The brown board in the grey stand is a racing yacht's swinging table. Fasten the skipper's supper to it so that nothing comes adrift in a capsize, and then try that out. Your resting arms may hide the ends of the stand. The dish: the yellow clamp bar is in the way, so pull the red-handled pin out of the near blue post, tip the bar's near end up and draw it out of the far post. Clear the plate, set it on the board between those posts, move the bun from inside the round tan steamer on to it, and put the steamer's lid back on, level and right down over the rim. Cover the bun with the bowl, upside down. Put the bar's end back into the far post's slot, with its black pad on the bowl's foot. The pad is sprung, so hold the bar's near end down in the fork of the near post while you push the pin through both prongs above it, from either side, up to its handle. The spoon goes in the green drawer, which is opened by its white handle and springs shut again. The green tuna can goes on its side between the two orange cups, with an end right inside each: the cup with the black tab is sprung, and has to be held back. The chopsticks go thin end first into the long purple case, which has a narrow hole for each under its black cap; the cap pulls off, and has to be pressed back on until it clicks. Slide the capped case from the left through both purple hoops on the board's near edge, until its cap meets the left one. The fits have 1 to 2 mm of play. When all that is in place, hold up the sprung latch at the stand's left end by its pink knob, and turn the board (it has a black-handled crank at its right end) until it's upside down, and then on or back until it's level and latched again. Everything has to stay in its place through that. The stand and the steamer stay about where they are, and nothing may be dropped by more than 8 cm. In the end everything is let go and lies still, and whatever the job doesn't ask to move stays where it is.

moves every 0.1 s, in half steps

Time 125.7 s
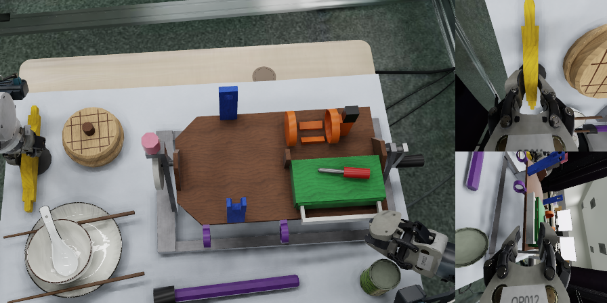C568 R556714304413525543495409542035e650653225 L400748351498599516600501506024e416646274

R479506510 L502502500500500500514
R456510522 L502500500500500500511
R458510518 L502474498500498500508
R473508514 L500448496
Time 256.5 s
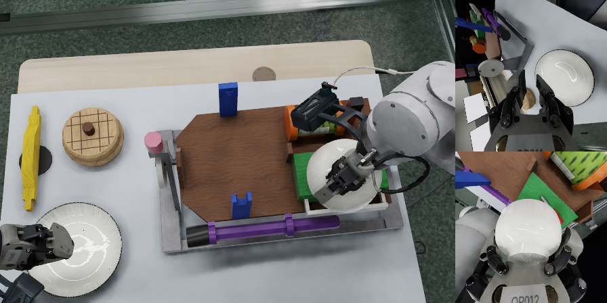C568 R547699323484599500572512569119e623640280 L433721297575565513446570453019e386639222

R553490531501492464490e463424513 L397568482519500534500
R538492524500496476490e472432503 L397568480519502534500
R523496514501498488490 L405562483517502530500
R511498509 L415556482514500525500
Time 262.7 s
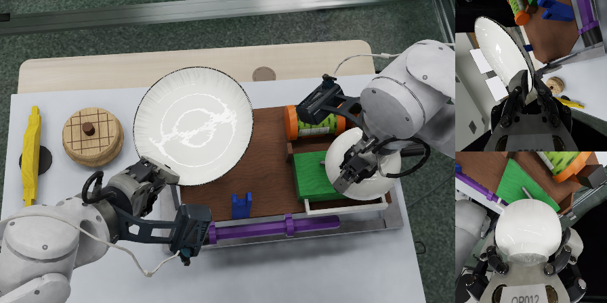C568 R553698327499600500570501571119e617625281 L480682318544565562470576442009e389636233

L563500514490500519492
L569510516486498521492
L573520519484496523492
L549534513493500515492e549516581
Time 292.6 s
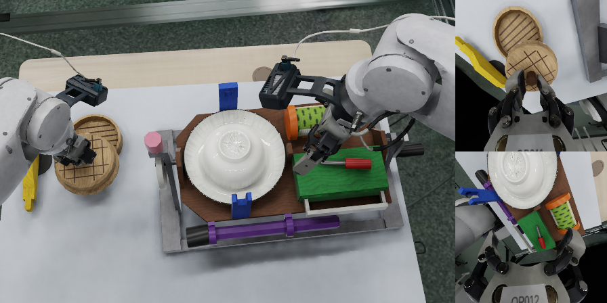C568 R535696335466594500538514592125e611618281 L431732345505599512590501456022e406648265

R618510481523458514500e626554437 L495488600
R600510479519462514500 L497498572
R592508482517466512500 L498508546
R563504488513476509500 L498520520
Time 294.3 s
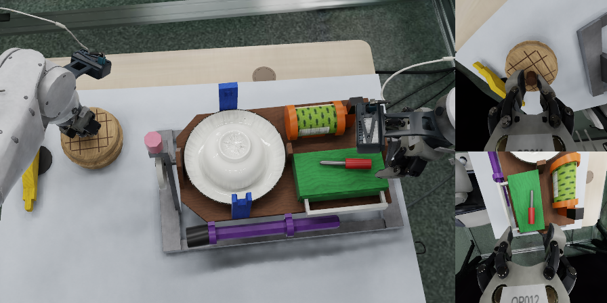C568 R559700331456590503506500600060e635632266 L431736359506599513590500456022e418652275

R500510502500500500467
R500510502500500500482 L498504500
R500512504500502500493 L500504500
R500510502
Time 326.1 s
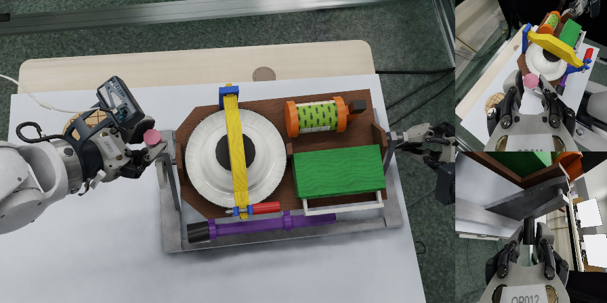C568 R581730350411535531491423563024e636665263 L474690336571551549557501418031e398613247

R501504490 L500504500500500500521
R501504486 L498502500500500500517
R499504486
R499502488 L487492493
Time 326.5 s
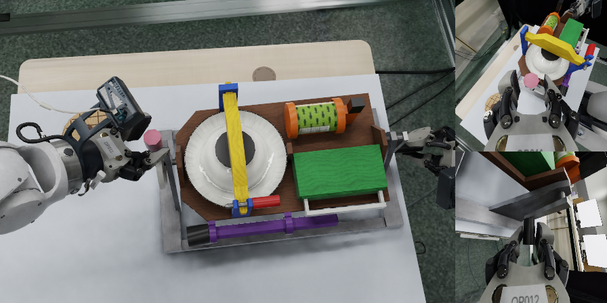C568 R581730348411535531491422563024e637665262 L473690335571551549557501418049e398613246

R499502492 L475484484
R499502494 L470480481
R499502494 L472478481
R499502492 L475480484
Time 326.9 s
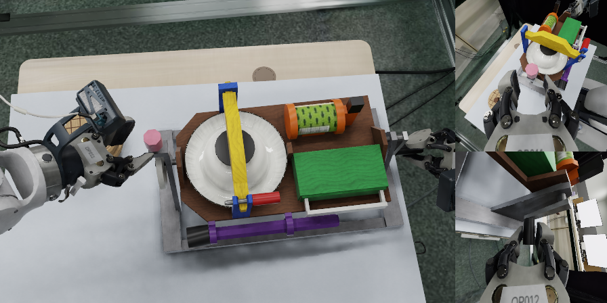C568 R581730347412535531491422563024e638665261 L468686332571551549557501418049e394614239

R499502492 L479484484
R499502492 L489492491
R499502494 L496496498
R498502496
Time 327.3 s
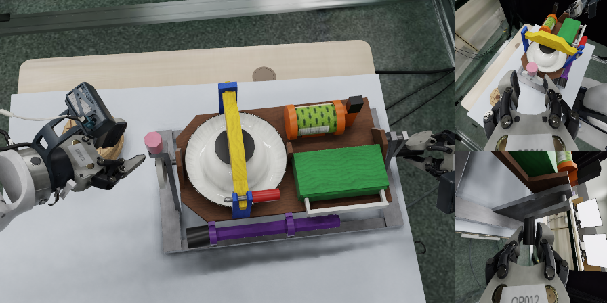C568 R581730346412535531491422562024e638665261 L465685330571551549557501418049e393615235

R498502496
R498502496
R498502496
R498502496
R498502496
R498502496
R498502496
R498502496498500500522
R498502496498500500522
R498500496498500500518
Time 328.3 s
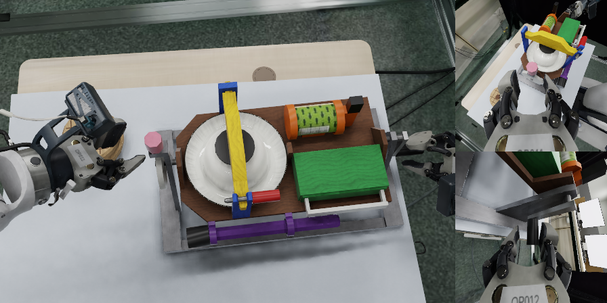C568 R581731345412536530490423564042e639664260 L465685330571551549557501418049e393615235

R498494502
R500492504
R499492506
R499492506
R499492506
R499492506
R518484500
R535478491
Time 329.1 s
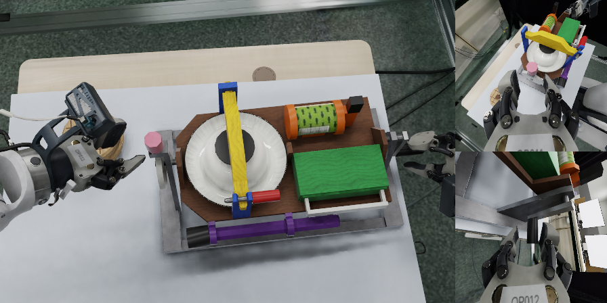C568 R583730344412536530491423564044e639664259 L465685330571551549557501418049e393615235

R549478488
R547478488
R541482490
R533486493
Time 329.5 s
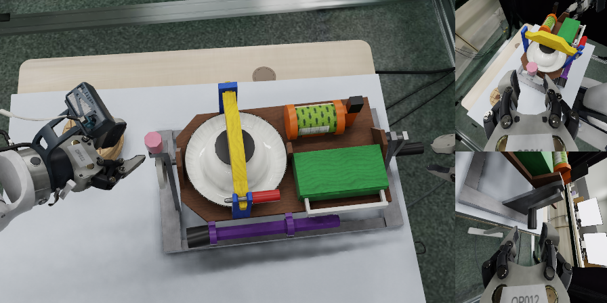C568 R592726341412536530491423564044e642662256 L465685330571551549557501418049e393615235

R516492497
R506496501
hold
hold
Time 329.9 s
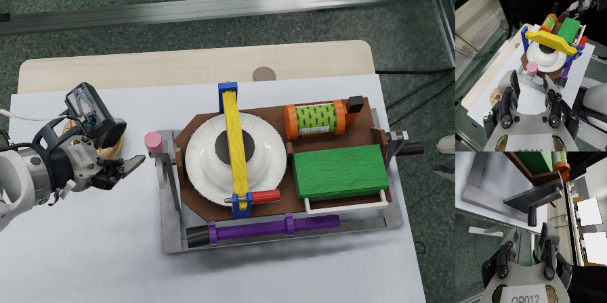C568 R593726341412536531491423564044e642662255 L465685330571551549557501418049e393615235

hold
hold
hold
hold
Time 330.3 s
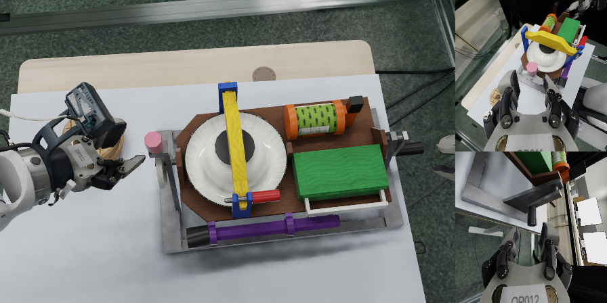C568 R593726341412536531491423563044e642662255 L465685330571551549557501418049e393615235

hold
hold
hold
hold
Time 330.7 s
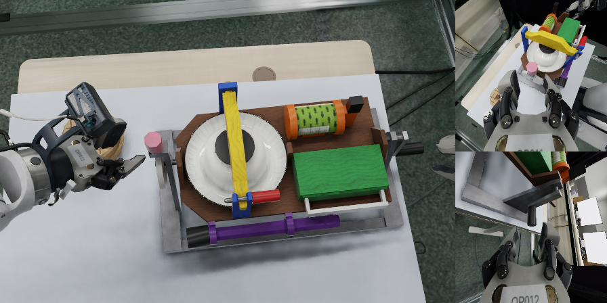C568 R593726341412536531491423563044e642662255 L465685330571551549557501418049e393615235

hold
hold
hold
hold
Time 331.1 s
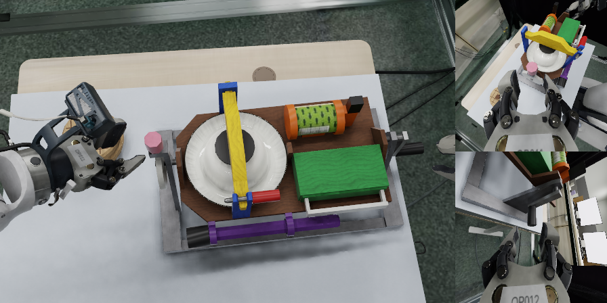C568 R593726341412536531491423563044e642662255 L465685330571551549557501418049e393615235

done
